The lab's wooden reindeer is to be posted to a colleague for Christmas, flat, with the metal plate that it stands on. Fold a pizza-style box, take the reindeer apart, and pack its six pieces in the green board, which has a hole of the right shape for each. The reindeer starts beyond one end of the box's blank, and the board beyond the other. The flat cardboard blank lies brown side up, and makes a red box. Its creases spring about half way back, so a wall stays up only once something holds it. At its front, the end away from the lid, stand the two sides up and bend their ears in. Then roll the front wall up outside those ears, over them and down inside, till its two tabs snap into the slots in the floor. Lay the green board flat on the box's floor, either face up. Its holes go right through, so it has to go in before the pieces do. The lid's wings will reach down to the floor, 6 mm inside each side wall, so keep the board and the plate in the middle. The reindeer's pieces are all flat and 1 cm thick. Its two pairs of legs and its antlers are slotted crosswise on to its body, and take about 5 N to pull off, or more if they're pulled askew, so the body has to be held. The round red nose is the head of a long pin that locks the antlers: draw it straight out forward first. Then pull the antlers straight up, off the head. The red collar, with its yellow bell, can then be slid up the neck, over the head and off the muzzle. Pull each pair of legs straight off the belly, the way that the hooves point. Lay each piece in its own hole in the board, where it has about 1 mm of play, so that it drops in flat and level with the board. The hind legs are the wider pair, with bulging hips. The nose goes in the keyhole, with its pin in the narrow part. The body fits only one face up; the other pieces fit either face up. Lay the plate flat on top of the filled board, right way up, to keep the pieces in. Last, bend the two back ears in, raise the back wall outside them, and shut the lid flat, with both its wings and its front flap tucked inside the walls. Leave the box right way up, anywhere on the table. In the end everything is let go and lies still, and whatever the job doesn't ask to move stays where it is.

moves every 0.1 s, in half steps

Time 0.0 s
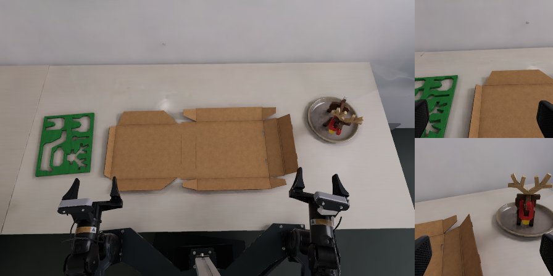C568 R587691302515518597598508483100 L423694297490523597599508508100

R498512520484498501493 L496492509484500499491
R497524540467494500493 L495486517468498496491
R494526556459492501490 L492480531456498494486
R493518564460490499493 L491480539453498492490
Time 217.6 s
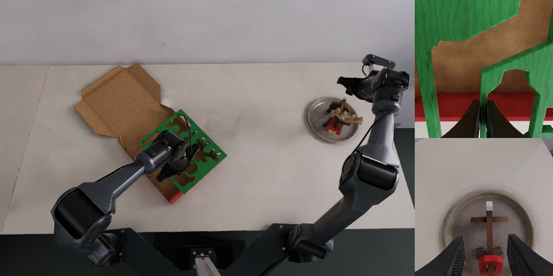C568 R631693372518589541591501458039 L484718311505600498573498568006

R505524497496500501500
R502528498493500503500
R500534498491500504500
R501540496491500504500
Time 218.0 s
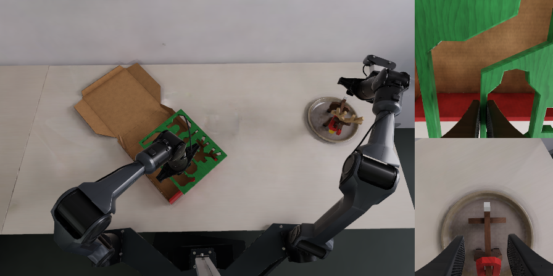C568 R631694372518590541591501458039 L484718311505600498573498568006

R501538496491500504500
R499534496491500504500
R499530496491500504500
R497526495493500503500
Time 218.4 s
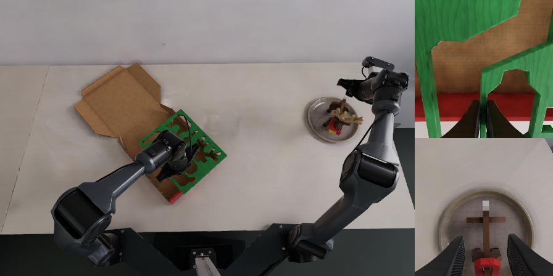C568 R632696372517590539591501458039 L484718311505600498573498568006

R497522495493500503500
R497520495495500503500
R497520495495500503500
R497520495495500503500
R497520495495500503500
R495520495495500503500
R496518497
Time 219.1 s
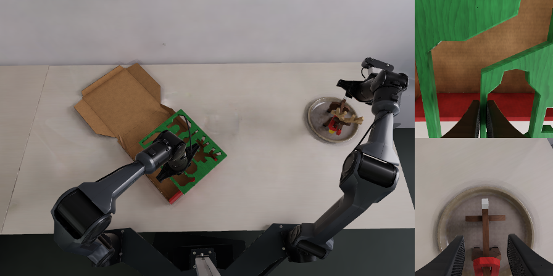C568 R632697372517591538591501458039 L484718311505600498573498568006

R496512499
R498510500
R498510500
R498510500
R498510500
R496510499
R498508500
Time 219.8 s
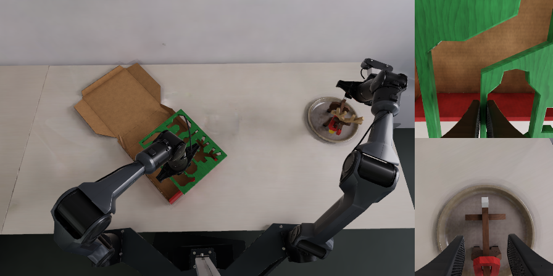C568 R632698371517591537591501458039 L484718311505600498573498568006

R498506502
hold
hold
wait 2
R498528498491500504500 L481506503
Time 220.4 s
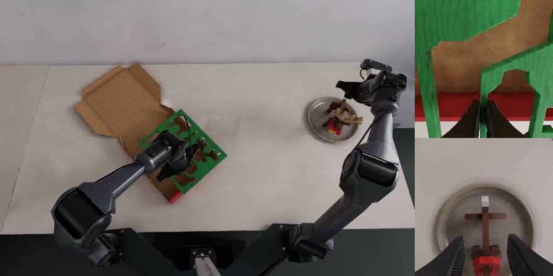C568 R632699371516592537591501458039 L484718310504600497573499568006

R499556496482500507500 L464512506
R497578493476500510500 L450514507
R496584489474500512500 L447510513
R497570491480500511500 L455512514505500497495
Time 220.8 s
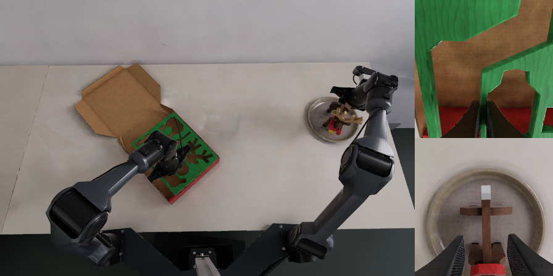C568 R631712371512596526591500458039 L476721310502600495574502568006

R501556496486500508500 L459518515505500495495
R504542501491500504500 L476530512505500495495
R504536503493500503500 L490538510505498495495
R503532505496500501495 L503544509505498497495
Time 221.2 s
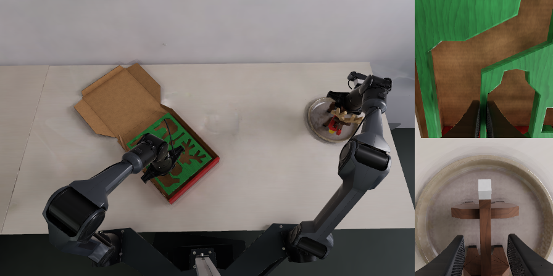C568 R632721370509598520591500458038 L471727311503600497574500567006

R503532507498500502495 L507552505
R504532509500500500495 L508554503
R506532511500500500500 L508554501
R504520509 L510542502
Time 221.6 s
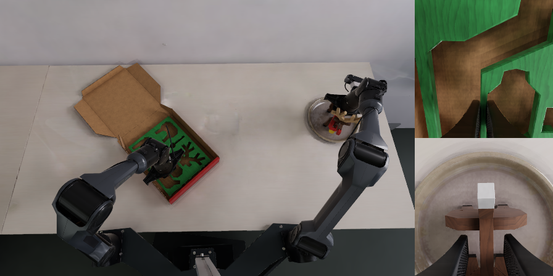C568 R632727371508598518591500458032 L470735312503600497574500568006

R503510505 L510530502
R503498505 L510522502
R503492505 L510520502
R503492505 L508514499
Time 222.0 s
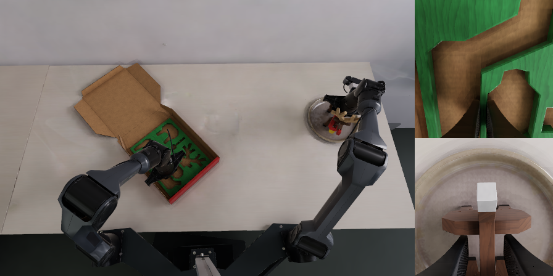C568 R632728371508598518591500458032 L471739312503600497574500568006

R503492505 L508508499
R503492505502500500468 L507504497501500496514
R503492505502500500468 L507504497500500498508
R503492505502500498483 L507504497500498498505
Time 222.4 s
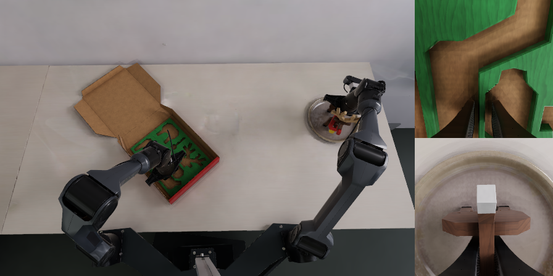C568 R632728372508598518591500458010 L471740312504600498574498567015

R502494502500500500491 L503502496
R502494502500500500491 L503502496
R502494502502500500491 L503504496
R502494500 L503504496
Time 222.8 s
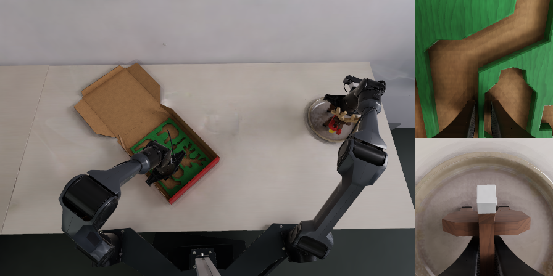C568 R632728372508598518591500458010 L471740312504600498574498567014

R502494500 L503502496
R502494500 L503502496
R500494500 L503504496
R500494500 L503502496
R502494500 L503502496
R502494500 L503504496
R500482500 L503490496
R500470500 L503476496
R500450500507502497491 L503458496
R500430500511502494491 L503446496
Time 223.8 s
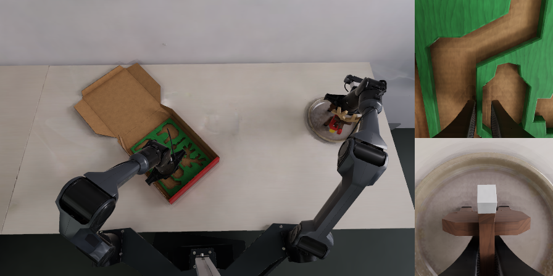C568 R632726372508598519591501458010 L472736313505600499574497567014

R500416500516502493491 L501432496
R500414502518502491491 L499424496
R500438502515500495491 L499434496
R499462504509500496491 L497452495
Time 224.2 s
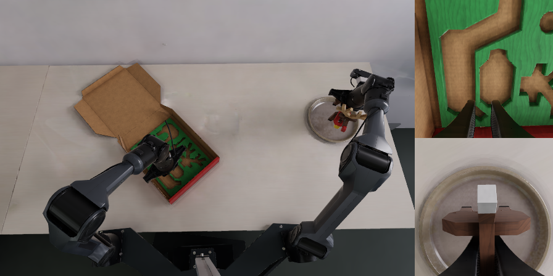C568 R632716372511596526591501458010 L472726312505600499574497567014

R500478502 L497468495
R500484502 L499474496
R500484502 L498476498
R500484502 L498476498
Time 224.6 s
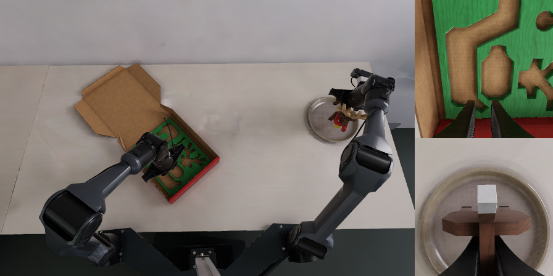C568 R632716372512596526591501458010 L472722312505600499574497567014

R500484502 L498476498
R498484502 L498478498
R498484502 L498484500
R500484502 L498490500
